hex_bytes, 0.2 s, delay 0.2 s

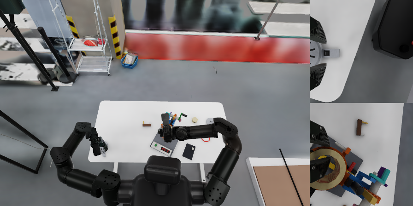R 87 1188 558, -5 86 50, 99 0 10, 24. L -383 1348 445, 6 99 -15, -94 0 -34, 42. Camera 1399, 2 83 56, 100 -2 0

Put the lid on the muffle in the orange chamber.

800800800800800800BF67FD7FC86E8008008008BF
